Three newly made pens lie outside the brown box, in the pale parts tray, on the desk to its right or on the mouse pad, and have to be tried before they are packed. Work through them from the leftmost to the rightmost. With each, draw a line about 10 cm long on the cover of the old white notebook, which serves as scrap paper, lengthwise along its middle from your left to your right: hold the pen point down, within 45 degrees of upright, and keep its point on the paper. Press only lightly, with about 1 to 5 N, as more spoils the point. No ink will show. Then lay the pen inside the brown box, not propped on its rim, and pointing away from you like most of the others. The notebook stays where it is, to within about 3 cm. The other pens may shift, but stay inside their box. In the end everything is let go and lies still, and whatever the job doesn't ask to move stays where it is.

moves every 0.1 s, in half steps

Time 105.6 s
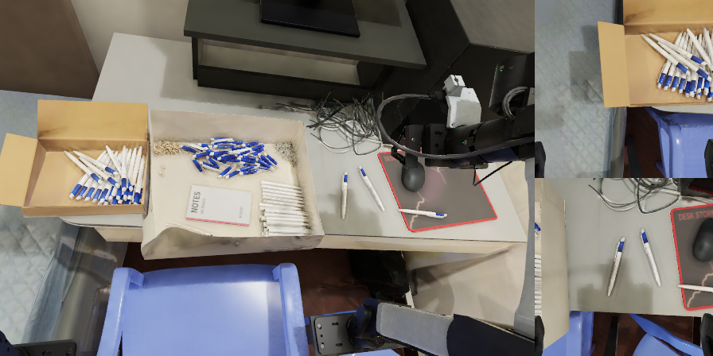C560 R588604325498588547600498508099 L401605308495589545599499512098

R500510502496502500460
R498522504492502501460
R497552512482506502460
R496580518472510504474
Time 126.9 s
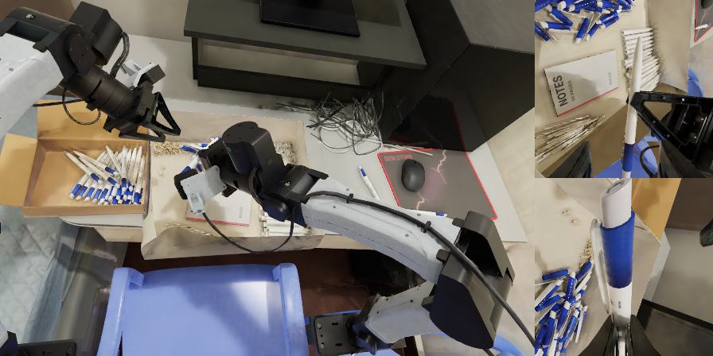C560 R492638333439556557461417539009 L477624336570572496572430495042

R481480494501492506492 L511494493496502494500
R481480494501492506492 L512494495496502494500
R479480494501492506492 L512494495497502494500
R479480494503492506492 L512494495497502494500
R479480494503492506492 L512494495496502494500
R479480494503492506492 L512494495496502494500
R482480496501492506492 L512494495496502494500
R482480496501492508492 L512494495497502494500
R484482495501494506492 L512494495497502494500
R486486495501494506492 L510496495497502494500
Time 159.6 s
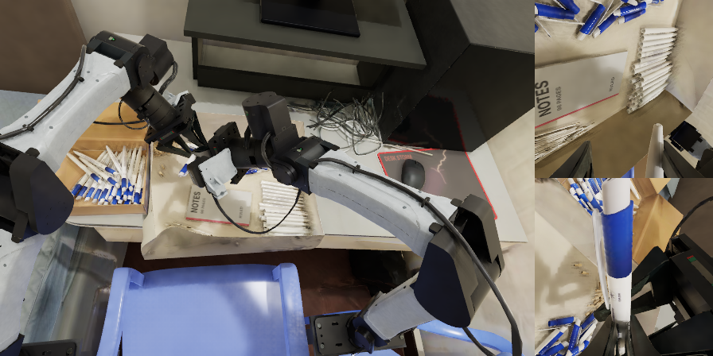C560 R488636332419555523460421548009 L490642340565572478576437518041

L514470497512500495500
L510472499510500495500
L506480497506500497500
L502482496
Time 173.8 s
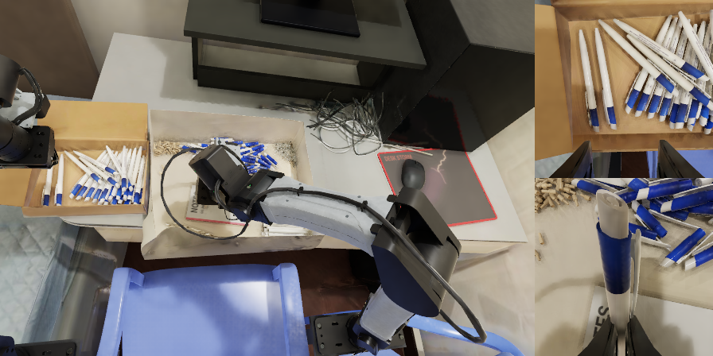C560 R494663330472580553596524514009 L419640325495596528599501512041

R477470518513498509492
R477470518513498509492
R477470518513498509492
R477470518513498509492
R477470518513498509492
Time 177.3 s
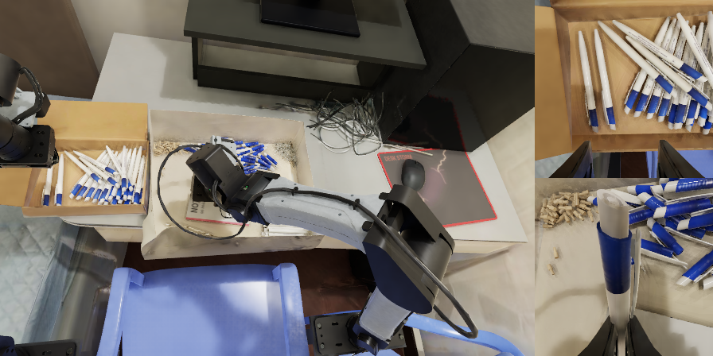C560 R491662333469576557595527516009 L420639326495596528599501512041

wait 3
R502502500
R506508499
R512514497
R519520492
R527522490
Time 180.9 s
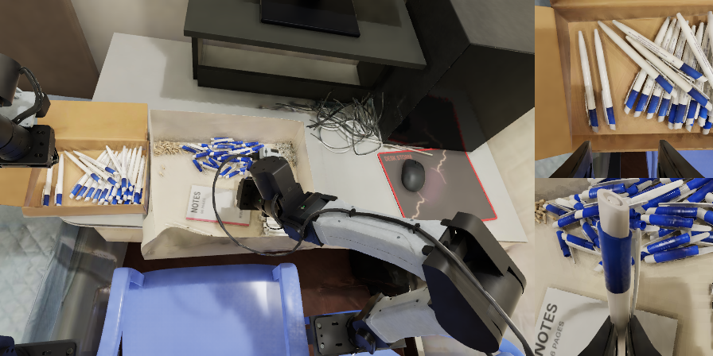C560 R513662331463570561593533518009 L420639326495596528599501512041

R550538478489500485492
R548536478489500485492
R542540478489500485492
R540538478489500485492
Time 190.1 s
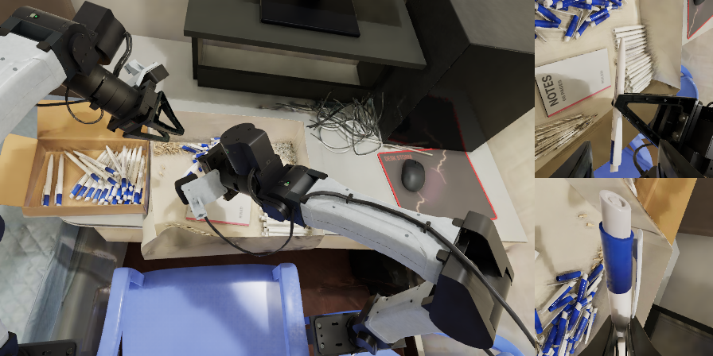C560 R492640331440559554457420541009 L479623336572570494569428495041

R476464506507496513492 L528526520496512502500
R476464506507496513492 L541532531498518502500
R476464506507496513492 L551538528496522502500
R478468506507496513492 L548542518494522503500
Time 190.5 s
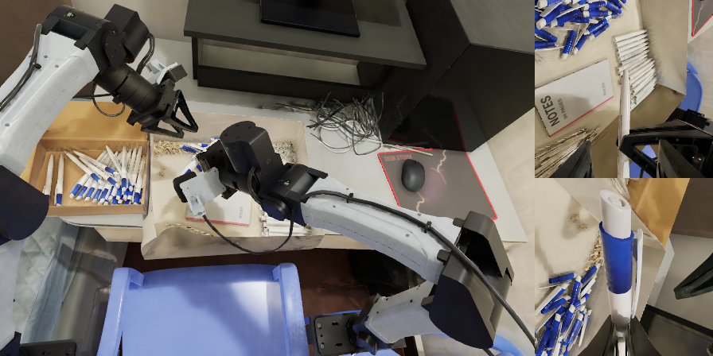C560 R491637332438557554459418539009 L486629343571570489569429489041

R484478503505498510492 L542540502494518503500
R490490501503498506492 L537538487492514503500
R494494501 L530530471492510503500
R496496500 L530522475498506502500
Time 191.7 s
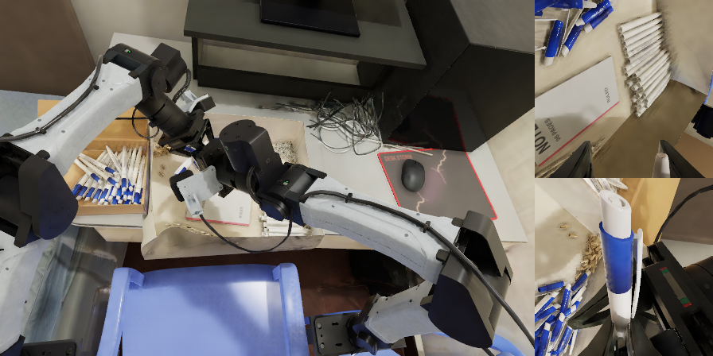C560 R489636332436555554460416538009 L497644339568570478569429488041

R502494504 L502468498508498499460
R502494504 L502468498508498499460
R504492504 L496474500510498503481
R507488507 L490482505508498505495
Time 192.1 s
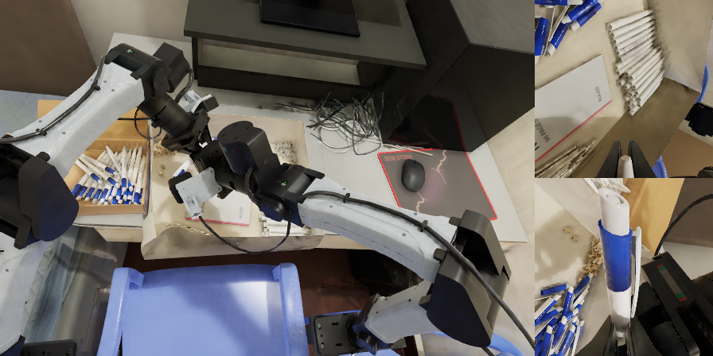C560 R488637331435555553459417538009 L499642337569568477568427488006

R504488506 L490482503508498505495
R504488504 L490482505508498505495
R502488504 L490482505508498505495
R504488504 L490482505508498505495
R504488506 L490482505508498505495
R504488506 L490480505510498505495
R504488504 L490482503508498503495
R504490504 L492482503508498503495
R504492504 L494484503508498503495
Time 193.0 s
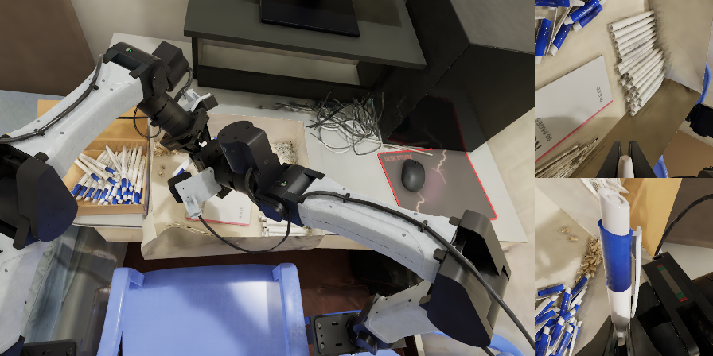C560 R488637331435554553460416537009 L498642338569569478568428488006

R506492503 L494486503506498503495
R506494503 L494486503506498501495
R506494503 L494486503506498501495
R506494503 L494486503506498501495
R508494503 L496488500506500501495
R508494503 L496488500506500501495
R508494503 L496488500
R506494501 L496488502
R506494501 L496488500
R506494501 L496488500
R508496501 L496488500
R508496501 L496488500
R508496501 L496490500
R508496501 L496490500
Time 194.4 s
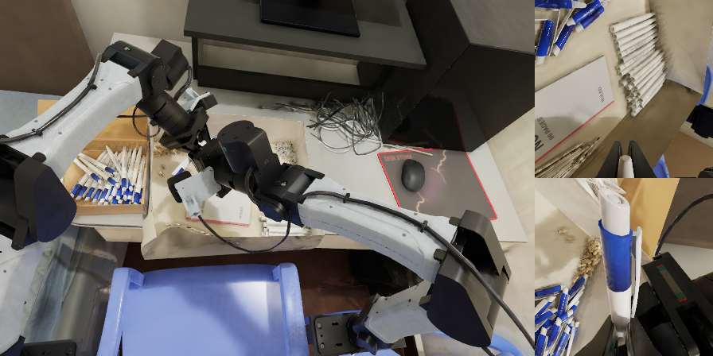C560 R487636331434554553460416536009 L498641338568570479569429487006

R508498501 L498490500
R508496501 L498490500
R508498501 L498490500
R508498501 L498490500
R508498501498504500515 L498490500
R508498501498504500515 L498490500
R508498501500504500513 L498490500
R504492504 L498494496
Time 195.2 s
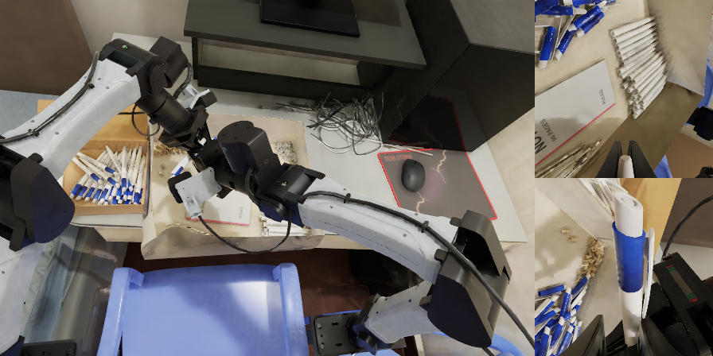C560 R488636331435554553460416537023 L498640339568571481569430485006

R504494504 L499498494
R504494504 L499498494
R504494504 L499498494
R510490499 L499498494
R516486495 L499498494
R531476483 L492494495498498500495
R544470472 L484488497498496500495
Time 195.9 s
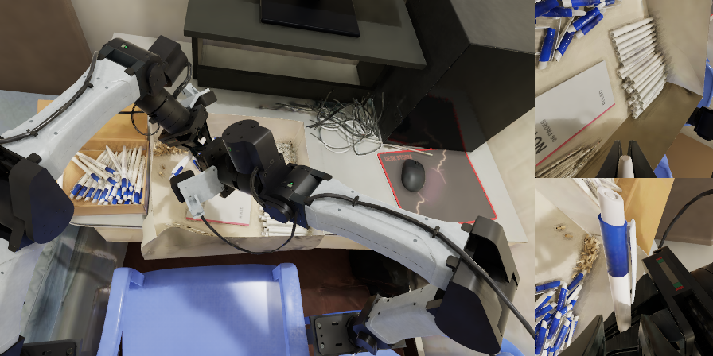C560 R490632330435552554462415536024 L497639339568571482569430485006

R565466460 L458486502503492506495
R578468451 L433484510507486509495
R584480449493500493500 L395494513514478521495
R584492449489498489500 L371500521523474530495
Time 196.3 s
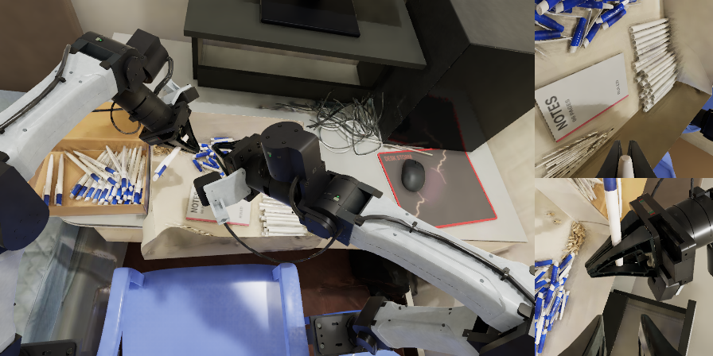C560 R501619324433547558467412533024 L486637338564576488575435489006

R574506453489496487500 L355510522529472538495
R569516458487496485500 L348518529534470541495
R553526461487492485500 L344528529536470545495
R543530464487492485500 L342532534536468547495
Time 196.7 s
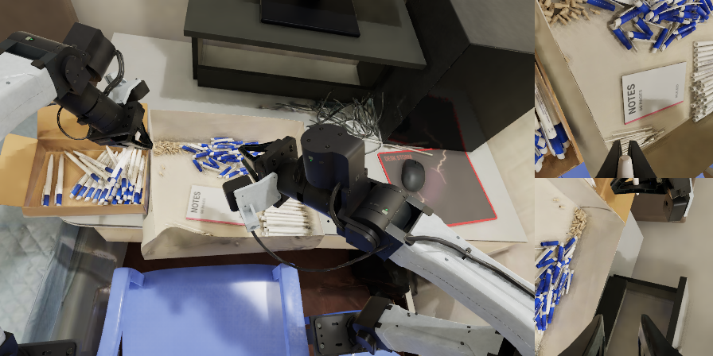C560 R512613320435547560468412534024 L462639338547588508588454494006

R528536470489490487500 L342532534536468549495
R518538474489490487500 L340530536536468551495
R508540481489490489500 L342528534536470551495
R505540486489492489500 L344528533536470549495
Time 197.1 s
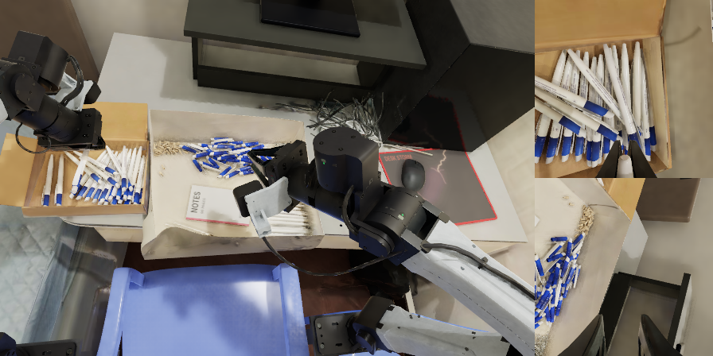C560 R515613318436549559466413535024 L438643338521594527597477504006

R501538486491492491500 L356526534534472545495
R499534488493492493500 L366522534532474541495
R499532488493492493500 L385520536527478538495
R499532488493492493500 L398520533523480534495
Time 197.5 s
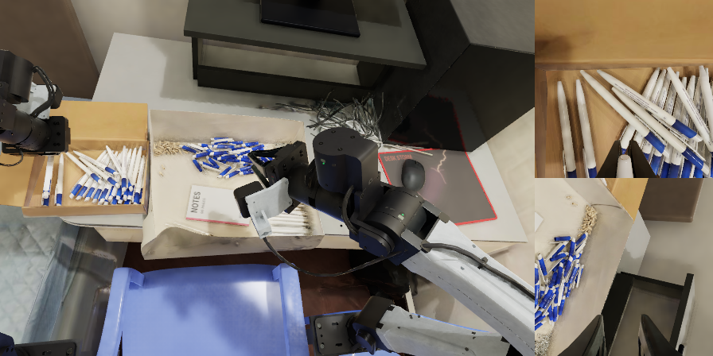C560 R515614318436550558465413536024 L419648340499592539599494515006

R497532488493492493500 L422524529516486527495
R497532488493492493500 L440528523510488521495
R499532488493492493500 L462526519507492513495
R499532488493492493500 L475524518503496508495
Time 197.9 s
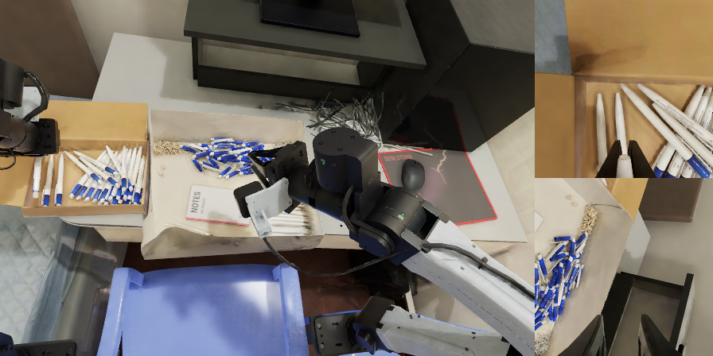C560 R515614318436550558465413536024 L412651341489590542598503519006

R497532488493492493500 L485522515
R497532488493492493500 L487522513
R497532488493492493500 L489522511
R497532488493492493500 L489522511
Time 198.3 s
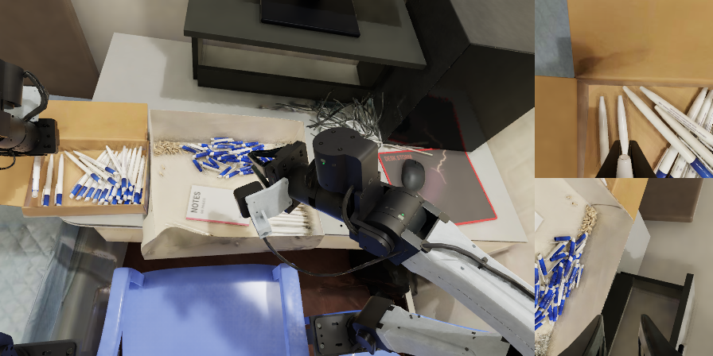C560 R515614318436550558465414536024 L411651341489590543598503519006

R499532488493492493500 L489522511
R499528490494494495500 L489522511
R499520492496496494500 L489522511
R498514496 L489522511
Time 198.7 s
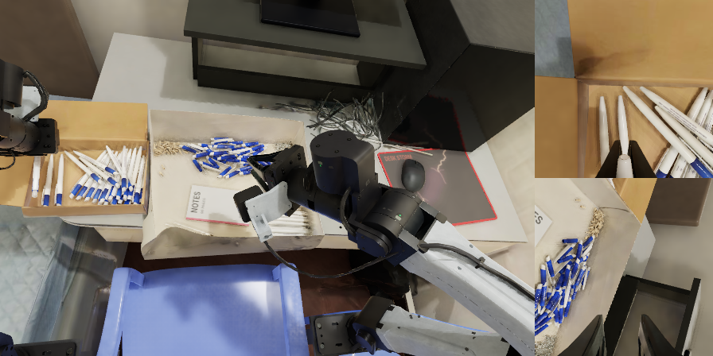C560 R515616317436552556463415537024 L411651342488589543598503519006

R498512496 L489522511
R498512498 L493520509
R498512498 L497514506
R498512498 L498506502
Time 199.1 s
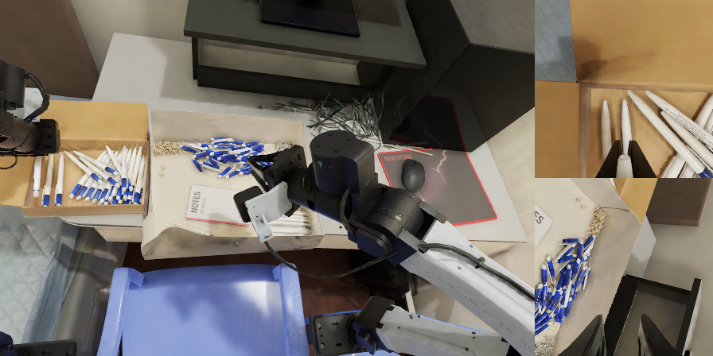C560 R515616317436552556463415537024 L410653343487590542598504520006

R498512498
R500512498
R500512498 L500504500
R498510498 L500504498
R498510498 L500504498
R498510498 L500504498
R498510500 L500504498
R498510500 L500504498
R498510500 L500504498
R498510498 L500504498
R498510498 L500504498
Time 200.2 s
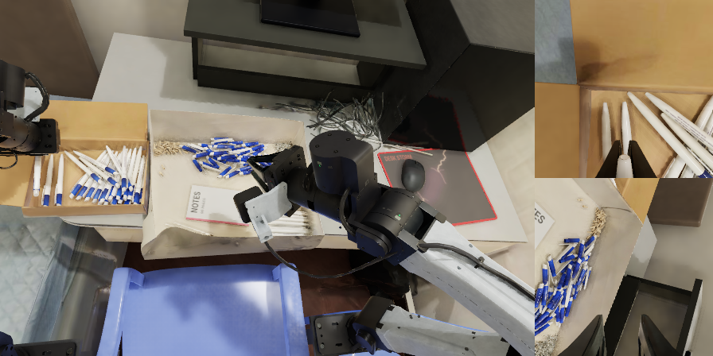C560 R515616317436553556462415537024 L410653343487590543598504520006

R498508498
R500506500
R500508500
R498506498
R498506498 L498508500496498500495
R498506498 L494514501490498501495
R500506500 L490528503480496500495
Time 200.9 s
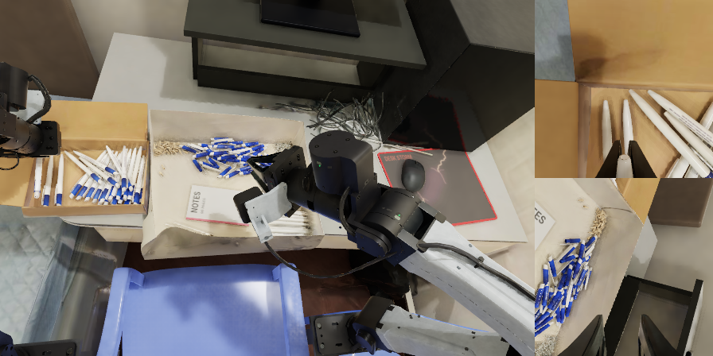C560 R515617317436553556462415537024 L410656342487591539598505520006

R498506498 L484532503474496498495
R498506500 L486530505476496498495
R498506498 L490532499480496498495
R500506500 L497530494488498499495
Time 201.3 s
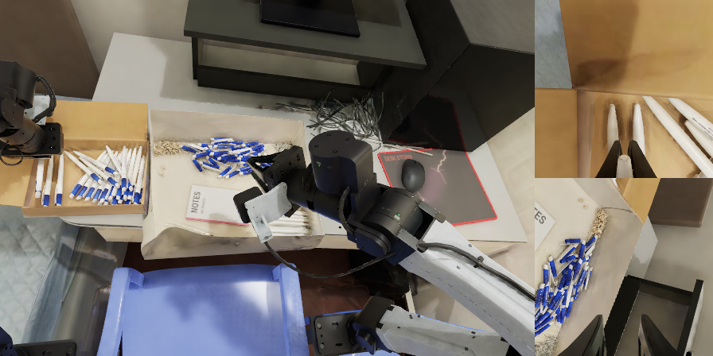C560 R515617317436553556462415537024 L407664344487595528597507522006

R500506500 L502528496494500499495
R500506500 L502524498
R498506498 L502528498
R498506498 L502530498
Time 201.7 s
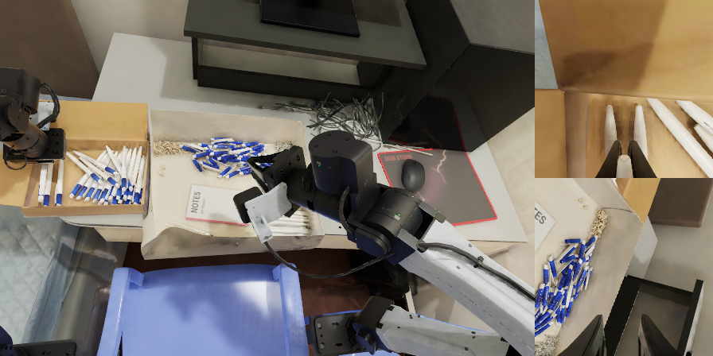C560 R515617317436553556462415537024 L407668343487595527597507522006

R498506498 L502526500
R500506500 L500518502
R500506498 L500514502
R500506498 L502510502
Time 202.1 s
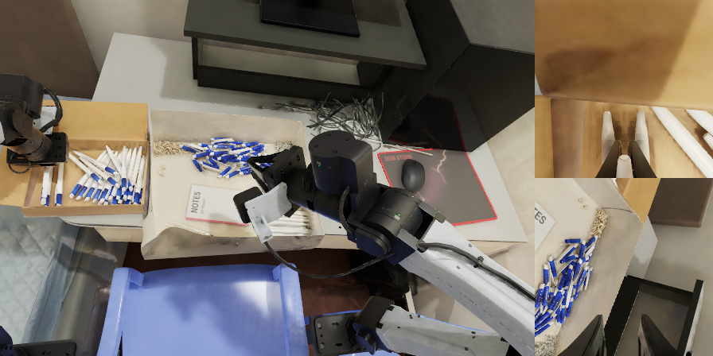C560 R515617317436553556462415537024 L407671343487595527597507522006

R498506498 L502510500
R500506500 L502506500
R500506500 L502506498
R500506498 L504504498498500500514
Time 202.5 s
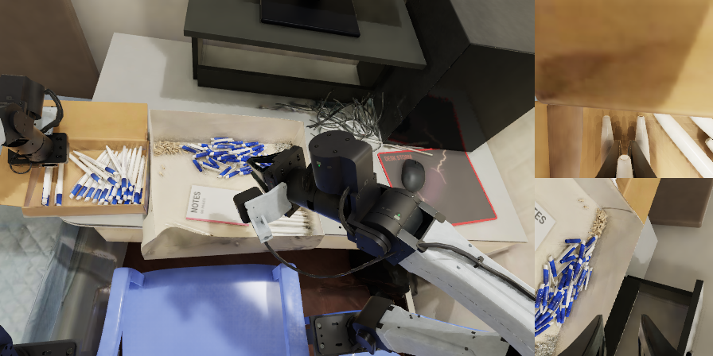C560 R515617317436553556462415537024 L407672344487595527597507522007

R498506498 L504504496498500500513
R498506498 L504504496498500500510
R500506498 L503504494
R500506500 L503504494
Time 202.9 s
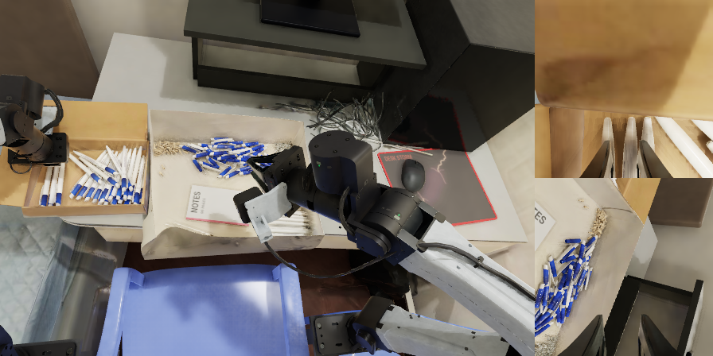C560 R515617317436553556462415537024 L407672344486595528597508522018

R500506500 L505504494
R498506498 L505496494
R498506498 L507488493496502496500
R498506498 L513466491497506494500
R500506500 L519442490497508494500
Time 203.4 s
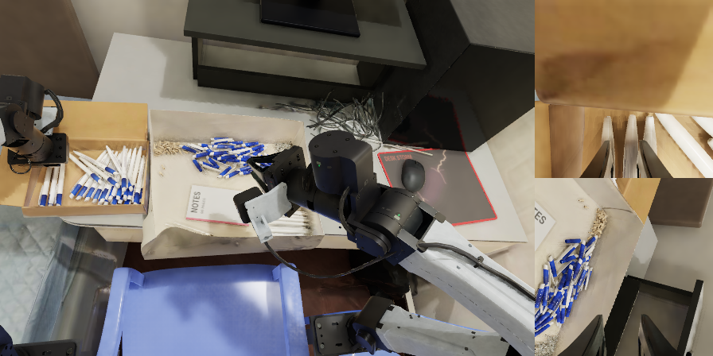C560 R515617317436553556462415537024 L407672343486595526597508521018

R500506500 L531408481499512490500
R500506500 L540376474503514488500
R498506498 L551358460505514488500
R498506498 L556360445503514488500
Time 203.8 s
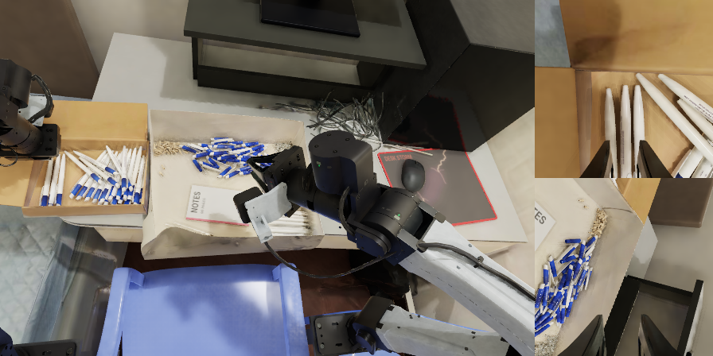C560 R515617317436553556462415537024 L409657340490595528598505518018

R498506498 L561384435499512490524
R500506500 L560406429497512490524
R500506500 L551428435495508492513
R500506500 L543438442497504492500
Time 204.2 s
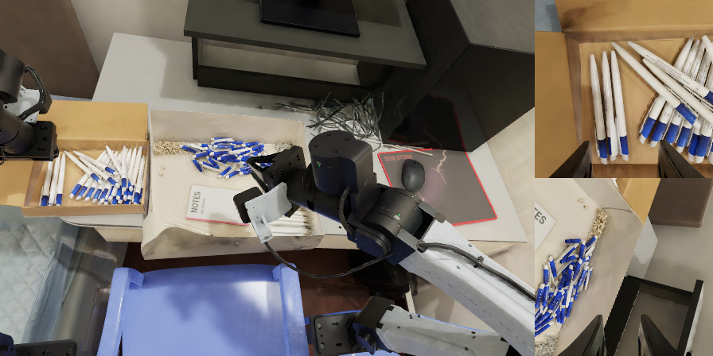C560 R515617317436553556462415537024 L416645332493596528599504513041

R498506498 L534452455497502492500
R498506498 L527460466499500494500
R500506500 L522468476501500494500
R500504500 L519472484501500494500
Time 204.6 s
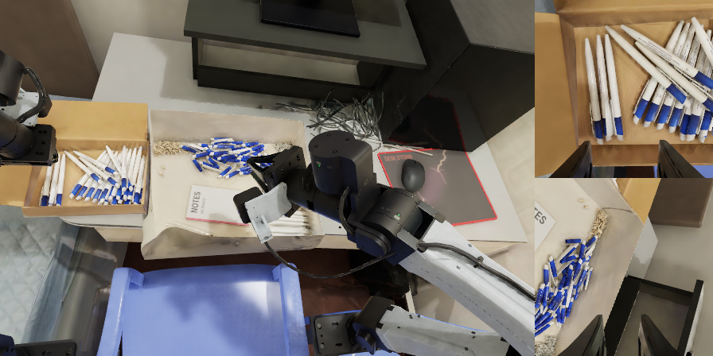C560 R515617317436553556461415537024 L417643328493596527599504512041

R500504500 L517474487503500494500
R498504498 L517474489503500494500
R500504500 L517474490503500494500
R500504500 L517474490503500494500
R500504500 L517474490503500494500
R498504498 L517474490503500494500
R498504498 L517474490503500494500
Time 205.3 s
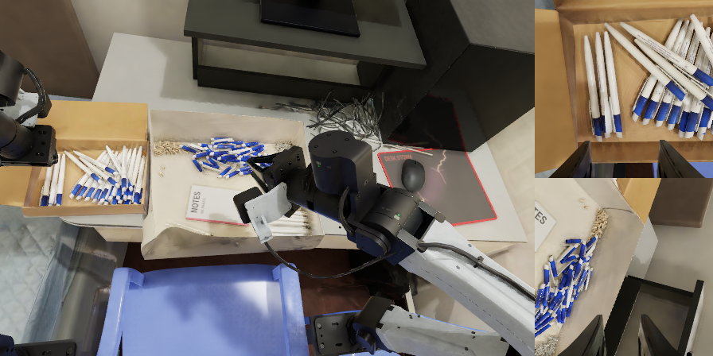C560 R515617317436553555461415537024 L418642327494596526599503512041

R500504500 L515476493504500496500
L510480497
L506488501
L502496502
